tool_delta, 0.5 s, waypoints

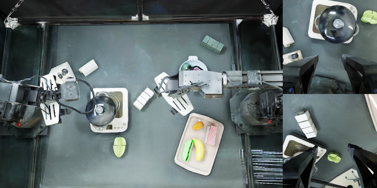R 84 820 159, -12 99 -8, 59 1 -81, 53. L -243 779 153, 35 93 7, 19 0 -98, 41. Camera 994, 0 97 23, 100 0 0

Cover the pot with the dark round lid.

R500500500500500500501 L498502499500499502501
